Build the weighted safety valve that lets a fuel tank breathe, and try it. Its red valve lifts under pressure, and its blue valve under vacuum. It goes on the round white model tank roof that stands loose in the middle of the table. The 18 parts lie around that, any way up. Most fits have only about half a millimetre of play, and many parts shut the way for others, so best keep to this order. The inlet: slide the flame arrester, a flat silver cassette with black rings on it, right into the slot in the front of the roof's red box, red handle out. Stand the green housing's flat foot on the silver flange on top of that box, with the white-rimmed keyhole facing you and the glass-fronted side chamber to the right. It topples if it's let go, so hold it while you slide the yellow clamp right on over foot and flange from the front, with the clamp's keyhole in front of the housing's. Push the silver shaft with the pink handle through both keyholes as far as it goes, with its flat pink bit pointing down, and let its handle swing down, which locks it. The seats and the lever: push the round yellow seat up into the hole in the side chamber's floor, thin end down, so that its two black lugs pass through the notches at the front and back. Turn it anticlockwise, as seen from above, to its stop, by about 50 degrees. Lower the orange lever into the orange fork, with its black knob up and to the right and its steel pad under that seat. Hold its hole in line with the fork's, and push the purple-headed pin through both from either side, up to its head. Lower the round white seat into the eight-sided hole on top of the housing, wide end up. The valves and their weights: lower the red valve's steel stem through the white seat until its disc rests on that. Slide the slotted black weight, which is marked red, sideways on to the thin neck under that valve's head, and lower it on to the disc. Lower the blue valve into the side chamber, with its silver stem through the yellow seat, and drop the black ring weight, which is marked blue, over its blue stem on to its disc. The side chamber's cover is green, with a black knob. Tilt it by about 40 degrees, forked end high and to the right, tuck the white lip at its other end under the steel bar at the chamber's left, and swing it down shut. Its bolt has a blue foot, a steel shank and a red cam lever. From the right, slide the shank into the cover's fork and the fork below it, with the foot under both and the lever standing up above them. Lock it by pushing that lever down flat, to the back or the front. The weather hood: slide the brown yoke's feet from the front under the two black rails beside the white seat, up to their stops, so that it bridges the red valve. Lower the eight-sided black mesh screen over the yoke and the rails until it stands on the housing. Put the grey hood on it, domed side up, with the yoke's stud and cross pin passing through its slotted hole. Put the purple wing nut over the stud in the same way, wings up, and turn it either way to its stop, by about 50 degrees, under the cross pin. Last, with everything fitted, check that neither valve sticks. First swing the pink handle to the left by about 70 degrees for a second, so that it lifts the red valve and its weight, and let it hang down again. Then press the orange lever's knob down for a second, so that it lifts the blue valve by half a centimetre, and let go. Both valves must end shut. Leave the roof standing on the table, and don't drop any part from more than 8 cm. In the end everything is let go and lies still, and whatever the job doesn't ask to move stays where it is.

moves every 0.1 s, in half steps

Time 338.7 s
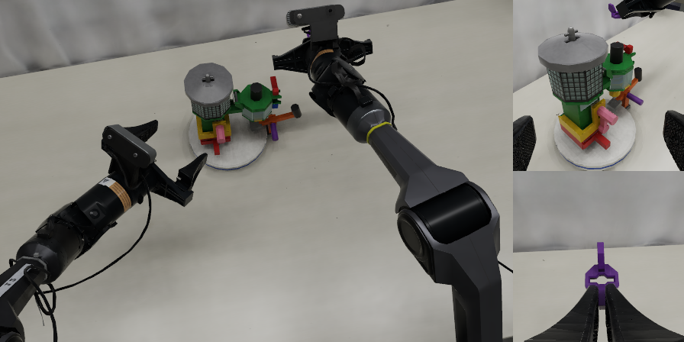C565 R523703409495559581599490513004 L469701357555535576581500441093

R395450456497504506497
R400454446495504505497
R403456443495504505497
R406458435493504505497
R409458429493502507497
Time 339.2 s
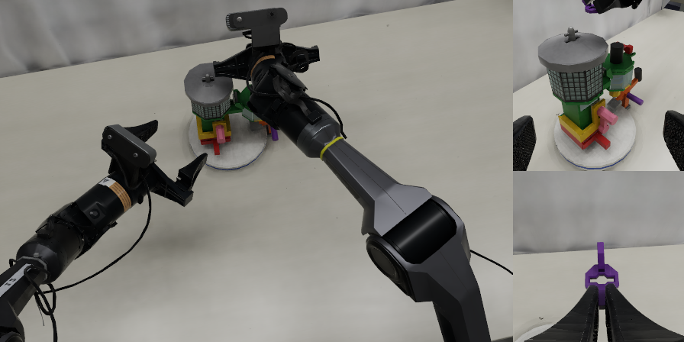C565 R499693397491560580599494515005 L469701357555535576581500441093

R417462426493502507497
R425466427491502507497
R435470429491502505497
R443474430491502505497
R461488446494502503497
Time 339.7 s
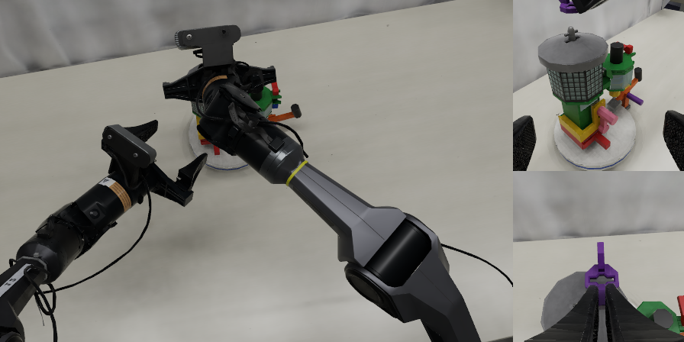C565 R482687382486563576598500518005 L469701357555535576581500441093

R475502462
R492510483
R504514497498506500497
R512512502500506498497
R512504504
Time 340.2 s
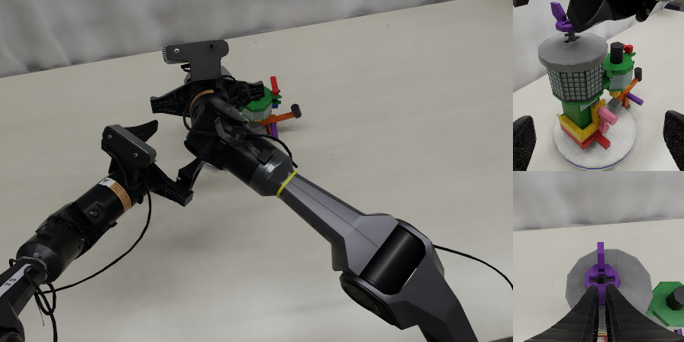C565 R479689378486565575598501518005 L469701357555535576581500441093

R509498505
R507490505
R507490505
R508492503
R506494503
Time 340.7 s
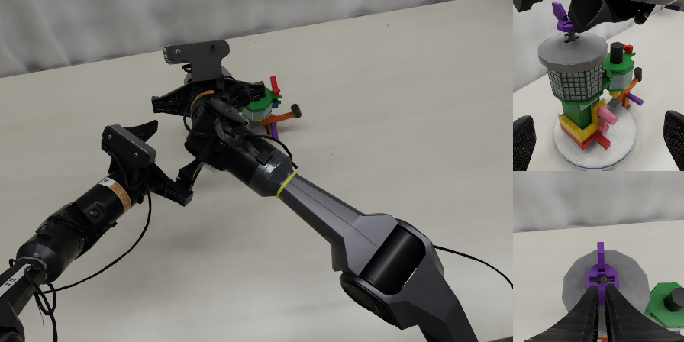C565 R479689378487564576599500517005 L469701357555535576581500441093

R504494501
R504496501
R502496500
R502496500
R502496500
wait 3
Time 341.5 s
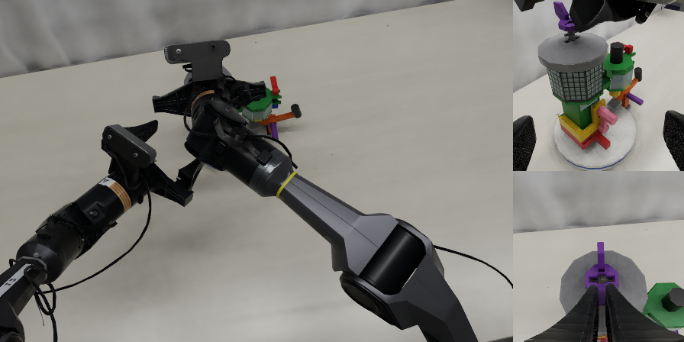C565 R480689378487564576599500517005 L469701357555535576581500441093

hold
hold
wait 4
R500502500500502500497
R498504500502506502497
R498506500
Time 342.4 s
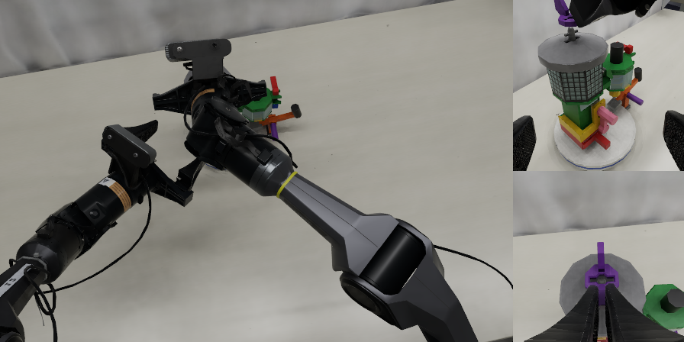C565 R480688379488563576599501515005 L469701357555535576581500441093

R496510499
R494512499
R494514497
R494514497
R494514497
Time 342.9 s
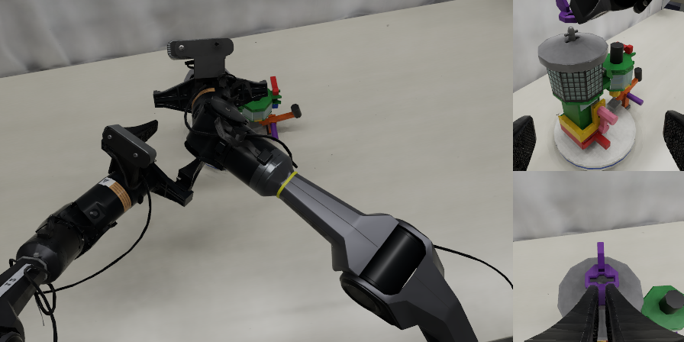C565 R481688379489563577599502513005 L469701357555535576581500441093

R494514497
R494514497
R494512497
R496512499
R498508500
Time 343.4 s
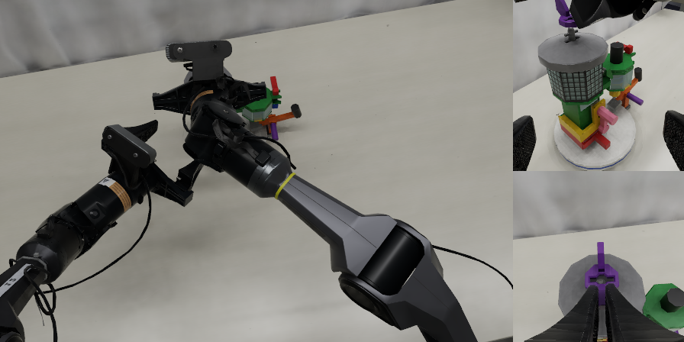C565 R480689379489563577599501513005 L469701357555535576581500441093

R498506500
R498500502
R498498502
hold
R500496500
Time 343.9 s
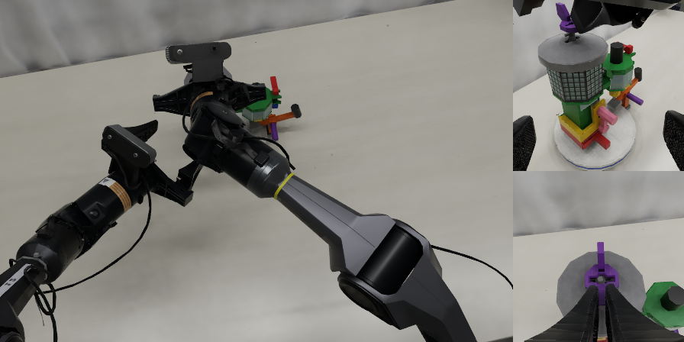C565 R480690379489563577599501513005 L469701357555535576581500441093

R500496500
R498498502504498503497
R500500502
R500504500
R500504500
R500500500
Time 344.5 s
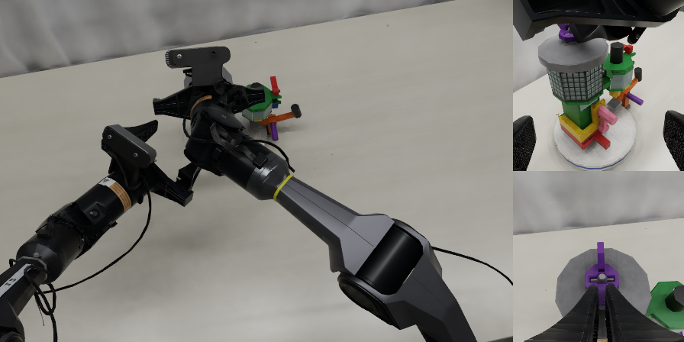C565 R480693379489563577599501514005 L469701357555535576581500441093

R500498500
R500498498
R500500498
R500500500
R502500500
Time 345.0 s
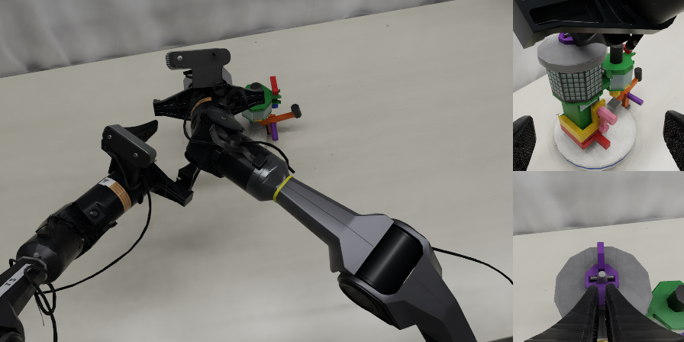C565 R480693379488562577599501514005 L469701357555535576581500441093

R502500498
R502502498
R502504498
R502504498
R500504498
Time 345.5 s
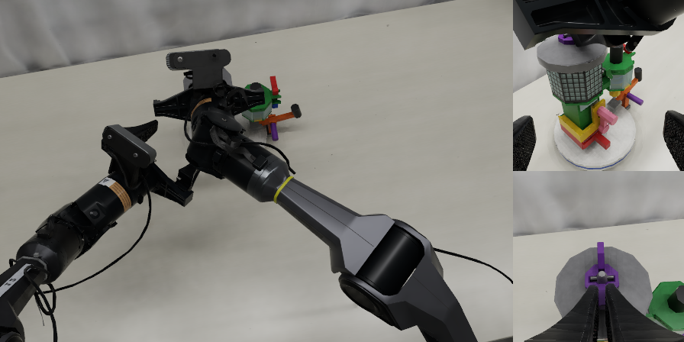C565 R479693379488562578599501514005 L469701357555535576581500441093

R501504496
R501504496
R502504498
R502504498
R502504498
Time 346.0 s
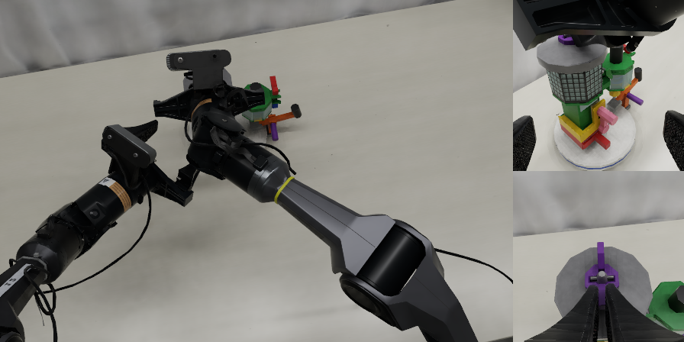C565 R479693379487561578599502515005 L469701357555535576581500441093

R500504498
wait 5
R506496503500488500497
R511490506502476500497
R509492507502466498497
R507492507504462499497
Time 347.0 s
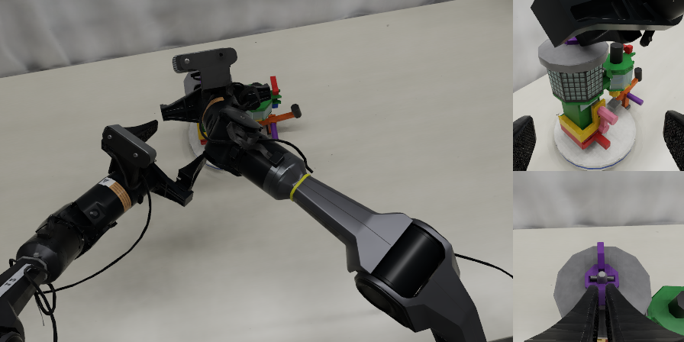C565 R480693379478562575596502527005 L468701357555535576581500441093

R505494507504462499497
R505492507504462499497
R507492509504462497497
R507492509504462497497
R507492509506462499497
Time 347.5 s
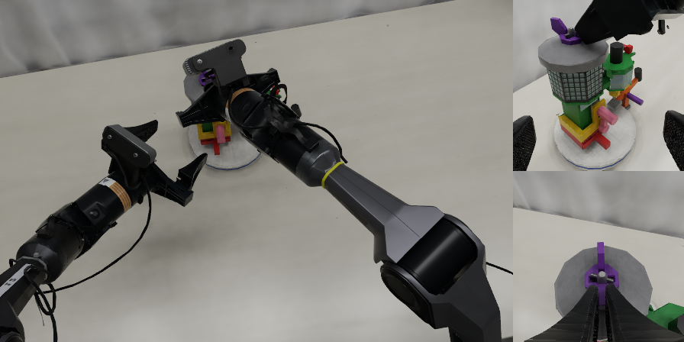C565 R481693379459562567586501552005 L468701357555535576581500441093

R507490509506462499497
R505494509504460499497
R505496509504460497497
R505494511504460497497
R503494510504458499497
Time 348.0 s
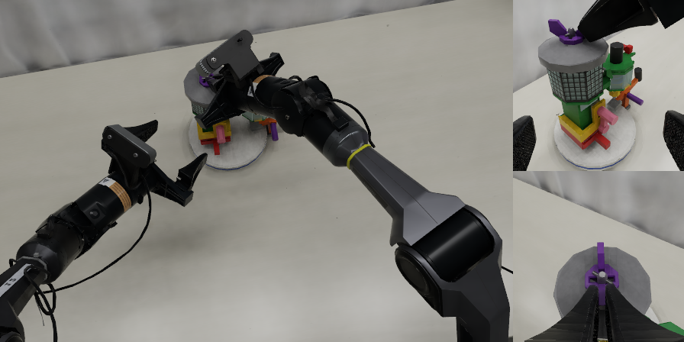C565 R482693380442562553568500573005 L468701357555535576581500441093

R503494508504458499497
R503492508504458499497
R501494508504458499497
R501496506504458497497
R501496504504470499497
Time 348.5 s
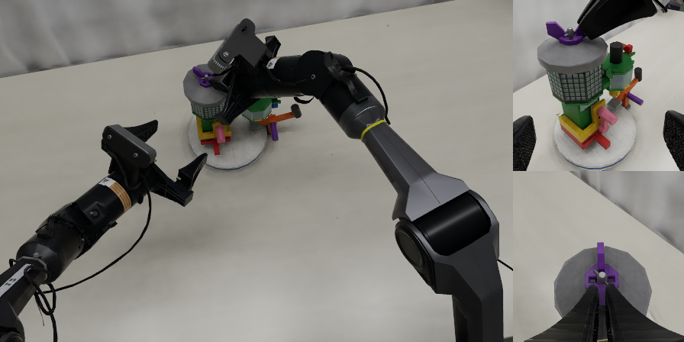C565 R482693381430562536545500589005 L468701357555535576581500441093

R501496504504484499497
R499496504502494500497
R499496504
R499496504
R499496504
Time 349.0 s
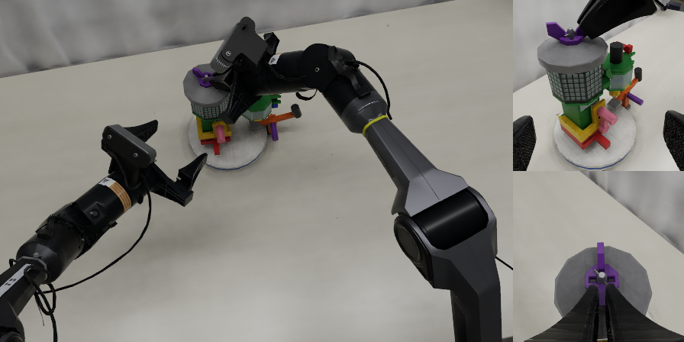C565 R482693381429562533541499591005 L468701357555535576581500441093

R499496504
R502496502
R500496502
R500496502
R500496502
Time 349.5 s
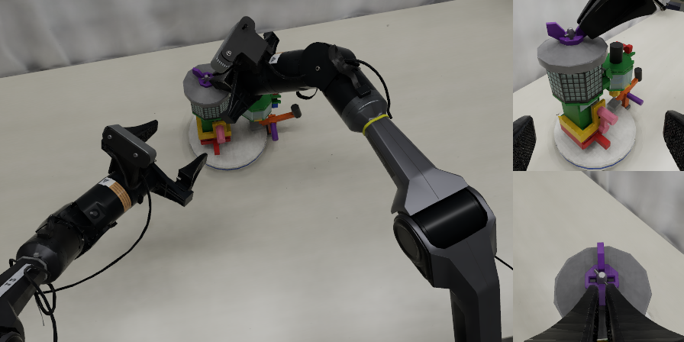C565 R482693381429562532541499591005 L468701357555535576581500441093

R500496502
R500496502
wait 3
R500498502502500500514 L500500500500500500460
R500498502502500500514 L500500500500500500460
R500498502502500500511 L500502500500500500460
L500500500500500500467
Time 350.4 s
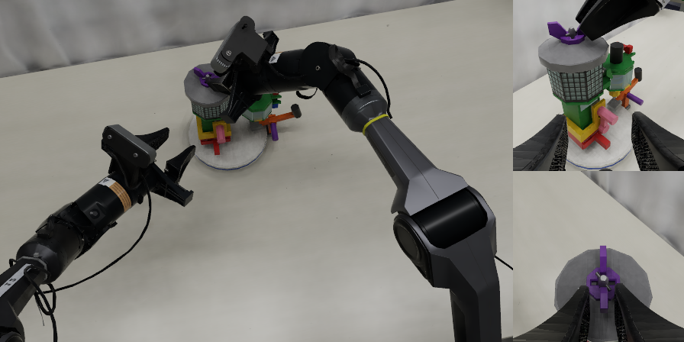C565 R482693381429562532540498592017 L468701357555535576581500441039

L500500500500500500480
L500500500500500500493
hold
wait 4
R509494493498500500500 L519494507498496484500
R518490486496500497500 L538488515496490469500
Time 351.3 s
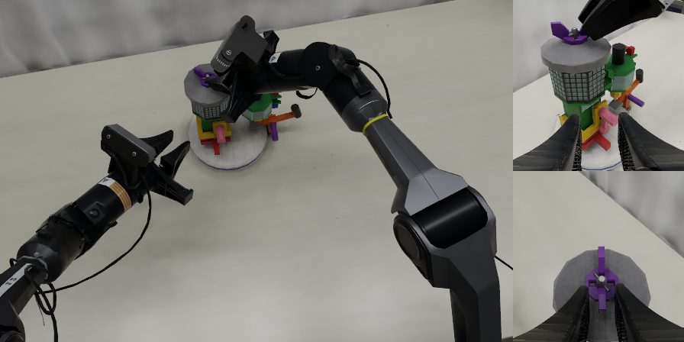C565 R482693381429562533541498591017 L469701358555534577582496443026

R533478480 L558490522493480449500
R544466474496498499500 L573492526490474436500
R568486473496490501500 L567500527487464432500
R588510474496484503500 L557508526485458433500
R604528474499480510500 L540524517484452439500
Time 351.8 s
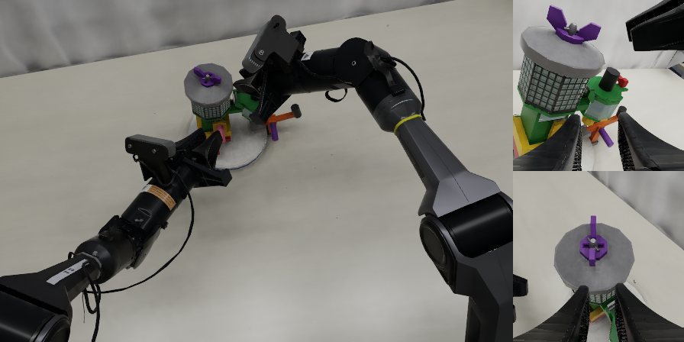C565 R495692379427562530538500593017 L481705362546521586583455466026

R613532473502480516500 L529538512483450443500
R597518473508482519500 L512554498484446451500
R578504476511486522500 L500566488483442459500
R549494478510490517500 L493560493486452470500
R531490480508492513500 L492548503491462481500
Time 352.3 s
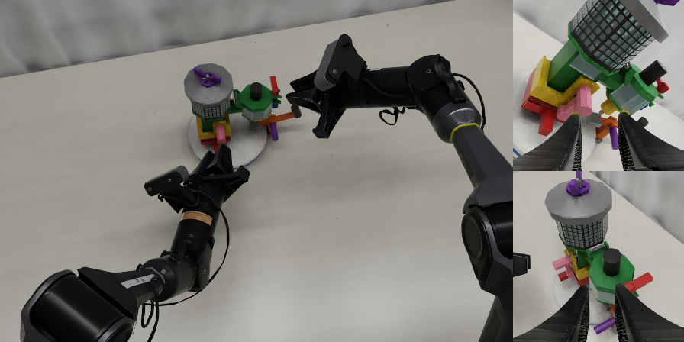C565 R513696377419551528532499595017 L482719361517524595572430505026

R513488482503494508500 L498524516497480492500
R502488482501494506500 L503506523501492496500
R496490483499494504500 L508496517
R496492483498494502500 L509492509
R496492483498494502500 L505496505
